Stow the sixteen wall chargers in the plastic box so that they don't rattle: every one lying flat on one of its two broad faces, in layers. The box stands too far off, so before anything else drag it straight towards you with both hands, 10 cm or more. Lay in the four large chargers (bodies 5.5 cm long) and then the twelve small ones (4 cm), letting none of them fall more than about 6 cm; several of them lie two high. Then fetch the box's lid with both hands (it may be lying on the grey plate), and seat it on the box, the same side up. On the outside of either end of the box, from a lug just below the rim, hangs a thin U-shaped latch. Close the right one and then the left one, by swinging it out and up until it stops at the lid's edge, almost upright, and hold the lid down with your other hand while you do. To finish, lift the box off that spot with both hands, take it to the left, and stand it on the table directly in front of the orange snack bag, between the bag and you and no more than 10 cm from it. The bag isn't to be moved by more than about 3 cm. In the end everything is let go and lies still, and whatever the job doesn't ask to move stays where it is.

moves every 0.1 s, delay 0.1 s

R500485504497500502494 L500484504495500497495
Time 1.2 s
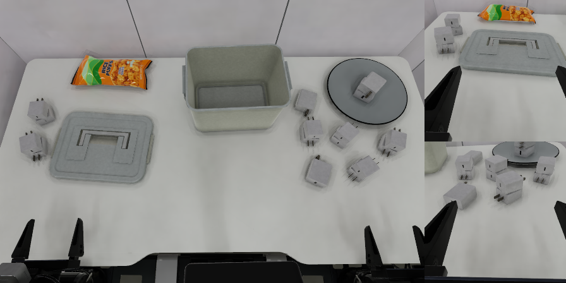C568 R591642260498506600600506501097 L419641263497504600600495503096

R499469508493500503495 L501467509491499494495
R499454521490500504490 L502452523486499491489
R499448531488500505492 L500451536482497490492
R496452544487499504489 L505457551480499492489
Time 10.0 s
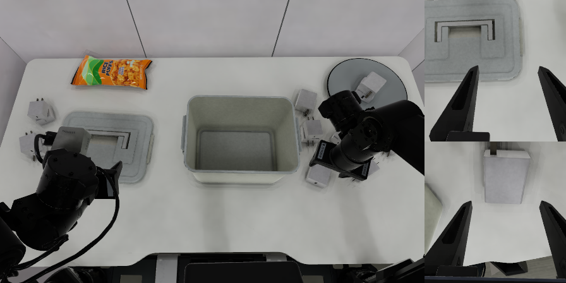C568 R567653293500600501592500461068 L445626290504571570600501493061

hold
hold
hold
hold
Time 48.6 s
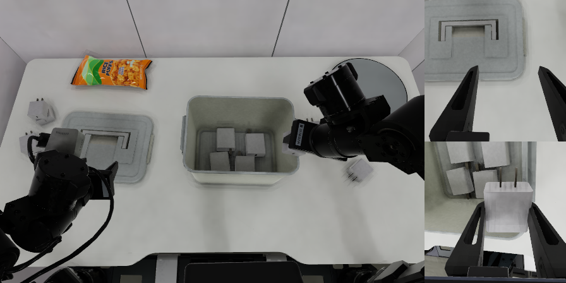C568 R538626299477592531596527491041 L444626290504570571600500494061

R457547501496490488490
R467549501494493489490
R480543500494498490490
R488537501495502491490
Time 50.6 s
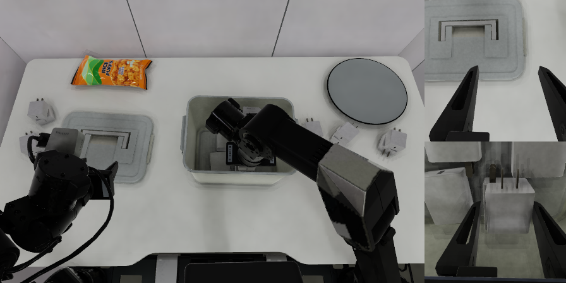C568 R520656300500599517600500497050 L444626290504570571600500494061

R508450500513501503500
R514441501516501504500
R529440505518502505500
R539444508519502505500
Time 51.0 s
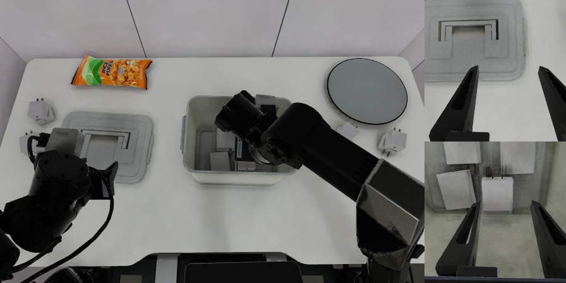C568 R524638301496594534600505497050 L444626290504570571600500494061

R555459510518504504500
R563472510516505503500
R571488507513506502500
R573497506511506502500
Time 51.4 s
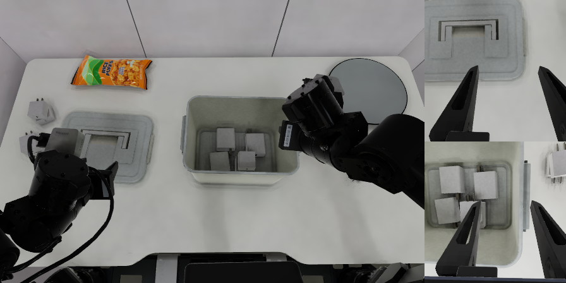C568 R544622306492582557599513495050 L444626290504570571600500494061

R574508502507507501506
R574513501505508501506
R573518500502508501508
R573520499500509500506
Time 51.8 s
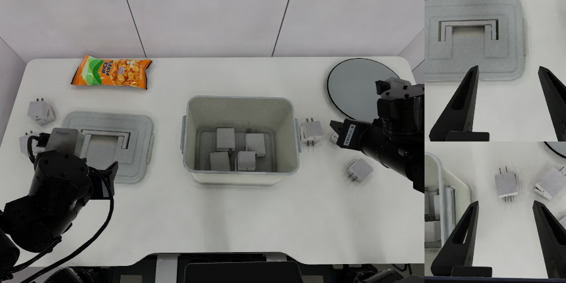C568 R570623309493574566598517491056 L444626290504570571600500494061

R573523499497510499500
R572525498494510499500
R567527500491509498500
R562530502488509497500
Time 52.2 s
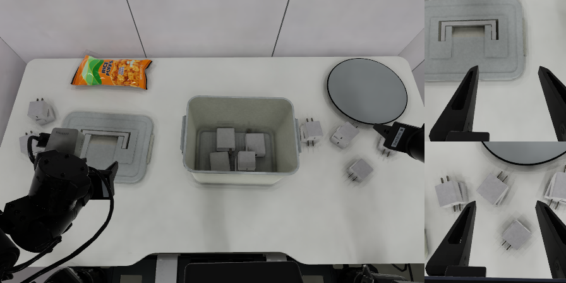C568 R597630310500576565597516482060 L444626290504570571600500494061

R550531504485508497500
R540530506484507497500
R526529506485505496500
R516528506486503496500
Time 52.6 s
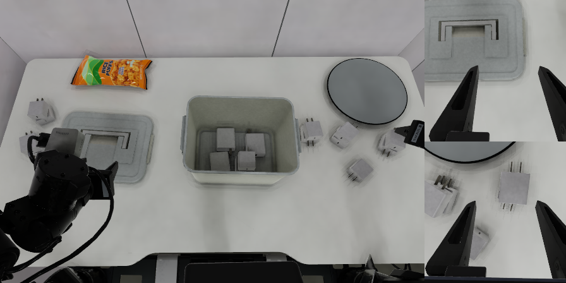C568 R615642312510587548595506470060 L444626290504570571600500494061

R506517503492501498500
R501506502
hold
hold
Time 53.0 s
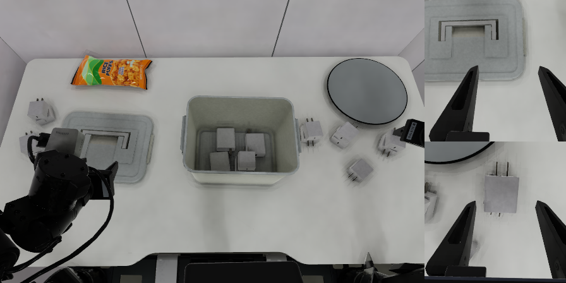C568 R617648313513591540594501467060 L444626290504570571600500494061

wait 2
R500513503500501500500
R499525506500503500500
R498531504498503501500
R498531501496502501500
R500518500498502500463
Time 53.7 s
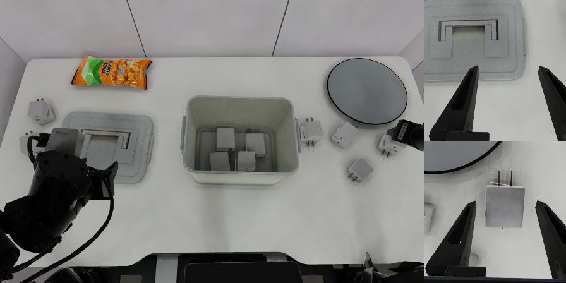C568 R617654316515590541594501465060 L444626290504570571600500494061

R499509498498501500463
R499504498499500500478
R499503498499500501486
R499503498499500501486
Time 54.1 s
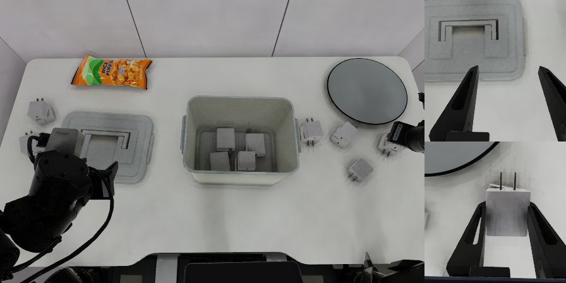C568 R618657316516590540593500464039 L444626290504570571600500494061

R500503498499500500486
R500502498
R500502498
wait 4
R495487497504500500490
R491473495508499499490
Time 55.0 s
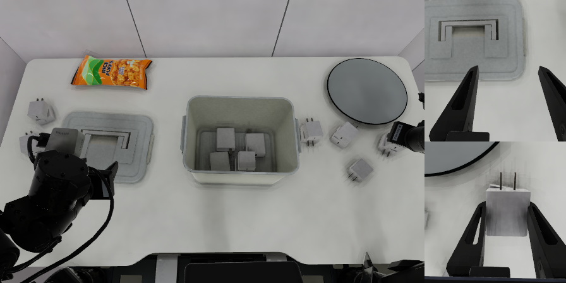C568 R617657316516590540593500464039 L444626290504570571600500494061

R474458495513497497490
R459451497516497495490
R444455497514495495490
R436461498512493496490
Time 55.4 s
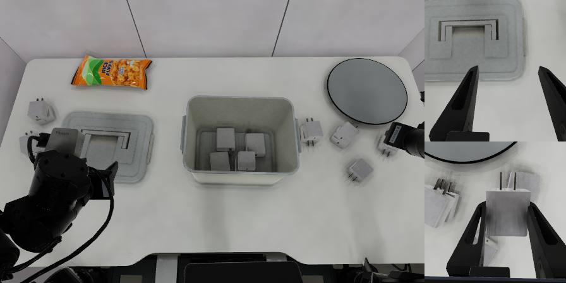C568 R606644313518583552594501465039 L444626290504570571600500494061

R431467499509492498490
R430468501508492498490
R429468502506492498490
R427469502504491499490
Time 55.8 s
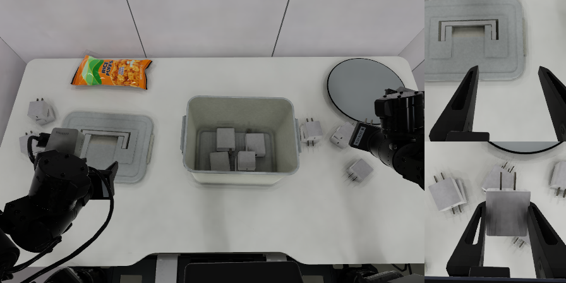C568 R582633310518578560596500471039 L444626290504570571600500494061

R425474502502491499490
R425476502501491500490
R424485503498490501490
R424493504496491501490
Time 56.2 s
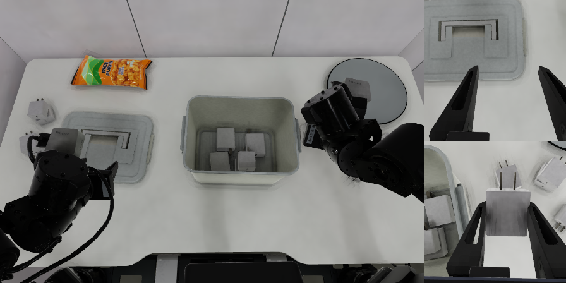C568 R554625309514578561598498481039 L444626290504570571600500494061

R435517508492491502490
R445538511490491503490
R468549512490494502490
R481550513492495503490
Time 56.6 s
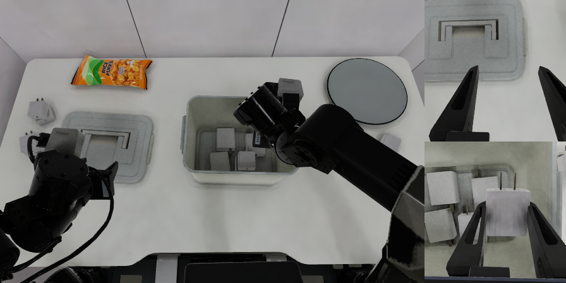C568 R532635311506585552600498492039 L444626290504570571600500494061

R493544510493497502490
R499538510495499501490
R500529508496499501490
R500522507497499501490
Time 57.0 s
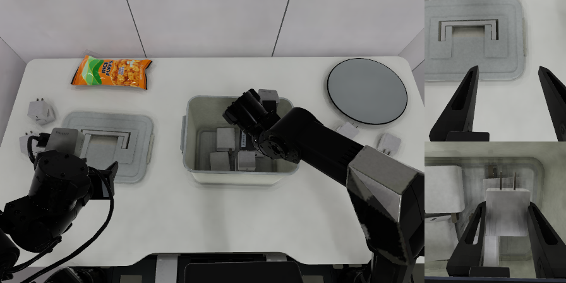C568 R528652314502590543600499497039 L444626290504570571600500494061

R500510505499500501514
R499502503501500501512
R499500502501500501508
R499498502
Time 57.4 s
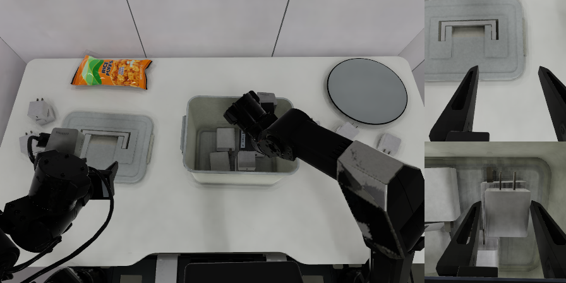C568 R528657315501591541600500498050 L444626290504570571600500494061

R499497502
R499497502
R499498502
R499498501
R500498501
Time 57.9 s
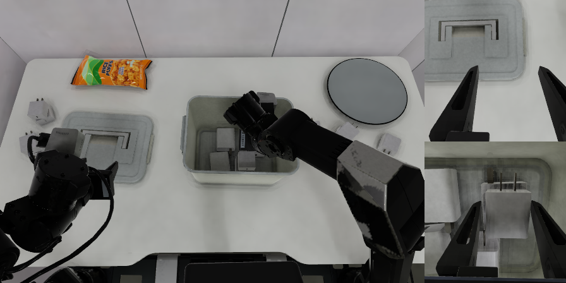C568 R528657315501591542600500497050 L444626290504570571600500494061

hold
R500482498503501499500
R500466494506502497500
R502443492512505498500
R504431490515507498500
R520434492517514499500
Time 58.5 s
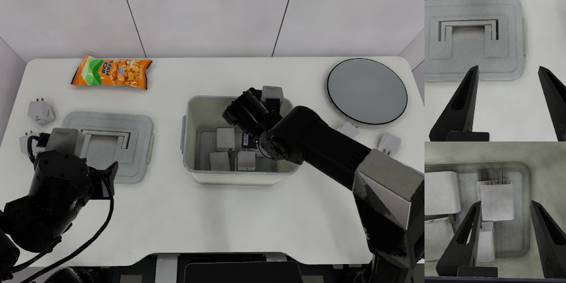C568 R530642313508586550600496491050 L444626290504570571600500494061

R533444496519519501500
R553472500512523504506
R566494503507525508506
R576511505499525509509
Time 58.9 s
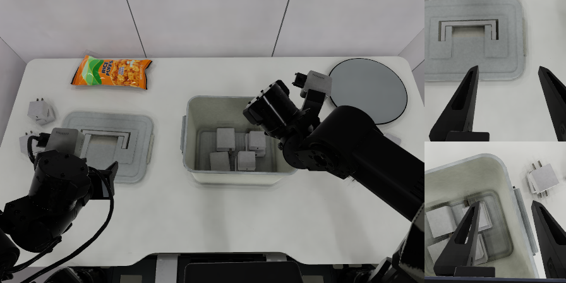C568 R545624313520574564593505464054 L444626290504570571600500494061

R575518505493522510507
R571522507488521511500
R567526509484520511500
R554531510482516509500
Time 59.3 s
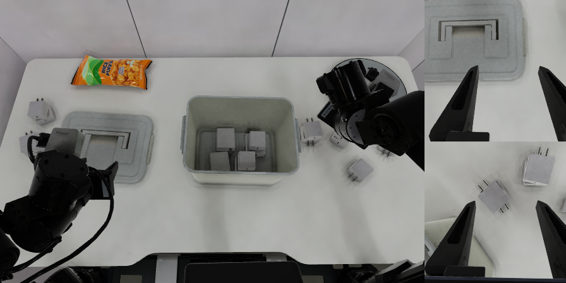C568 R572631316524585547578512438061 L444626290504570571600500494061

R541535511481513508500
R524534508483509507500
R515531506486506505500
R507518503493503502500
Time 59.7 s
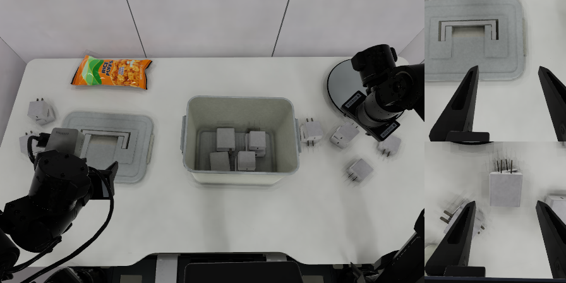C568 R586645319520596521566503425061 L444626290504570571600500494061

R502506502
hold
hold
R501510502
R502522503
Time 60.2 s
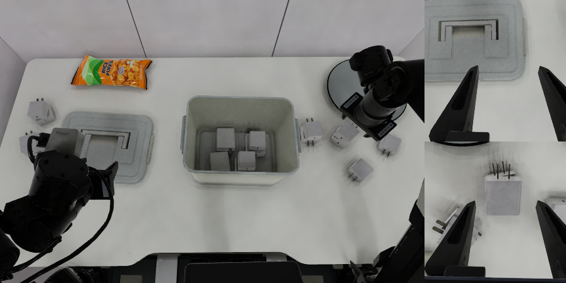C568 R587648320519597517565501424061 L444626290504570571600500494061

R503527500
R504525499
R503515499498500500463
R502507498498500500463
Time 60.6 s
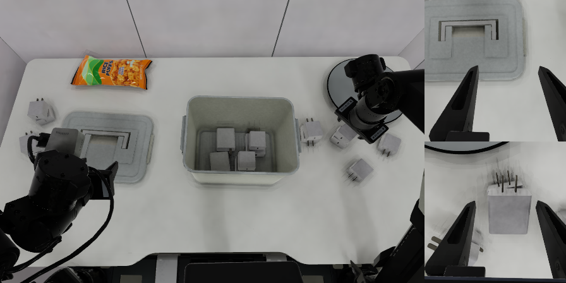C568 R587656322519596518565501424054 L444626290504570571600500494061

R500503499499500500477
R500502499499500500485
R500502498499500500485
R500502499499500500485
R500502499
R500502499
R500502499
R500502499
R500502499
R500502499
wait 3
R496486498502496503490
R492471496504493506490
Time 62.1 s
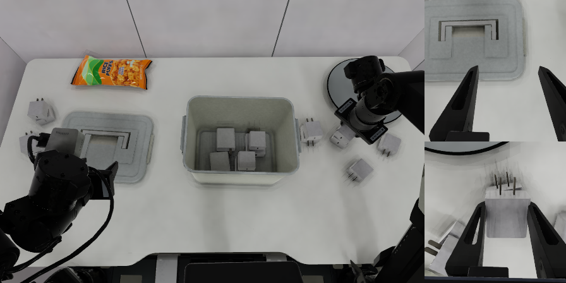C568 R587656322519597518566501425041 L444626290504570571600500494061

R480450493508489509490
R470434494513485510490
R456433490515482510490
R447439488514481509490
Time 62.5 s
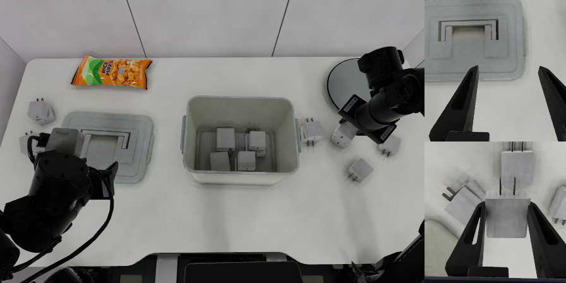C568 R579642317503597524577513437041 L444626290504570571600500494061

R439451485512480507490
R434458485512480506490
R429471484510480504490
R426480485509481504490
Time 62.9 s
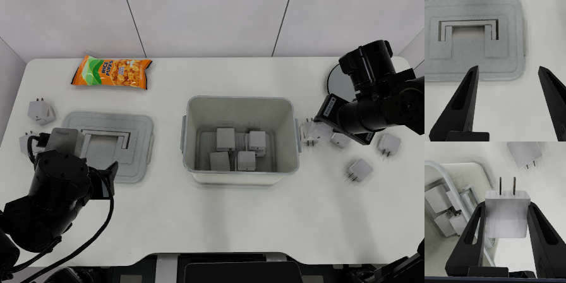C568 R555627310486593533588527462041 L444626290504570571600500494061

R426496486507482502490
R427509489505483500490
R431523490503485499490
R435532492502487498490
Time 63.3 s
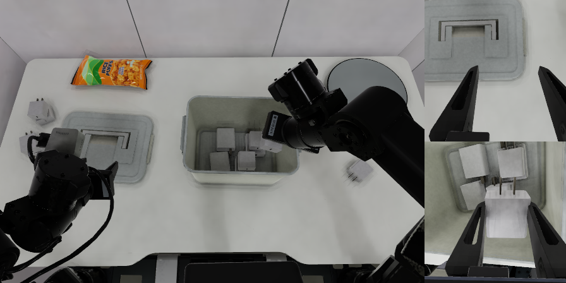C568 R528629305477591534595529485041 L444626290504570571600500494061

R447537493500490497490
R456540495498492496490
R469536498498495496490
R477532501498497496490
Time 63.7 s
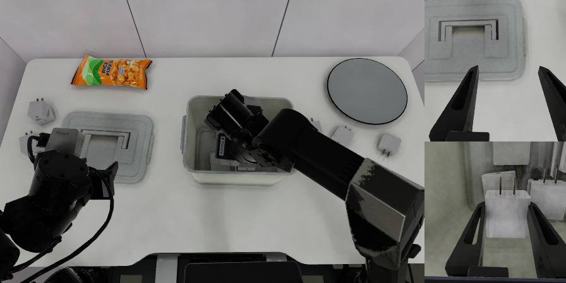C568 R509646302479594528597522498041 L444626290504570571600500494061

R485521503499500498490
R490513504499501498490
R494502503501501500514
R496501502501501500510
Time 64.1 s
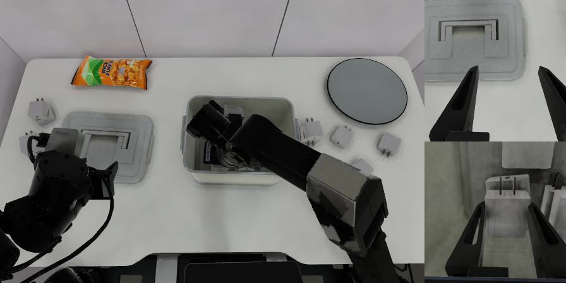C568 R504655302483595525598518498042 L444626290504570571600500494061

R497500501501501501506
R497494501
R498492501
R498491501
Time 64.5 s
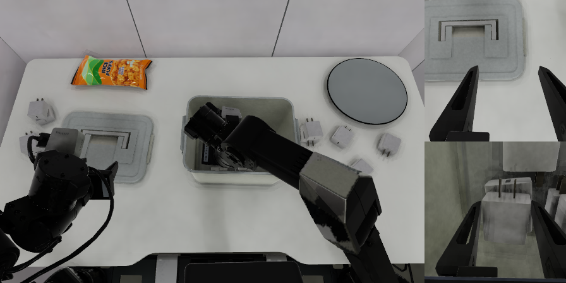C568 R504657302485596525599517497050 L444626290504570571600500494061

R498493500
R499496500
R499498501
hold
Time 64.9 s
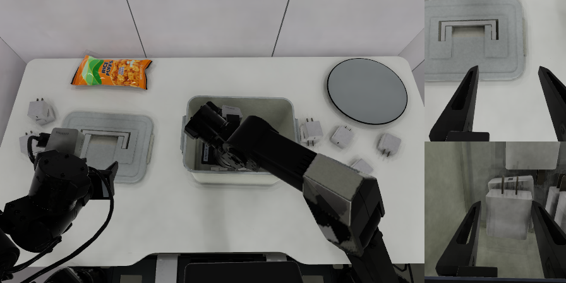C568 R503655302483595526598518497050 L444626290504570571600500494061

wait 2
R504486499502498499500 L492493498497498499500
R507471499505497499500 L484485496495496499500
R518454500510495500500 L469486501494490499500
R528446500513495501500 L457494506493486498500
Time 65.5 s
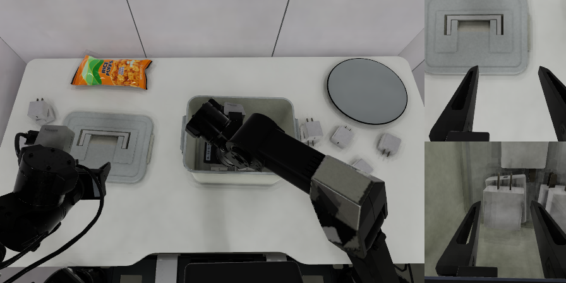C568 R505649302484594530599516501050 L440623288503574567600499497061

R543448496513496500500 L449508513493483499500
R552455494513497499500 L447518518494483500500
R560464489512498498500 L448526520495485501500
R563470486512499498500 L449530521495487500500
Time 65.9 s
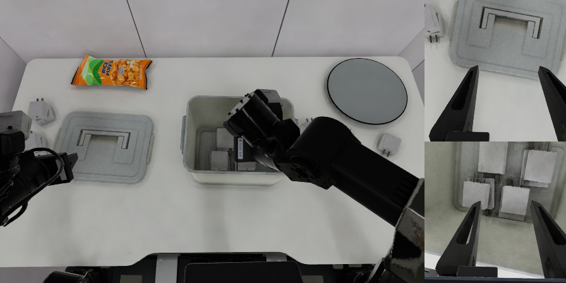C568 R522630301482587546598515510050 L421625293492578562599498516061

R566479483511500497500 L451531520495489500500
R567485482510500497500 L452531521496490500500
R566493482509500497507 L457530519496491500500
R563498484509501497507 L460529517496492500500
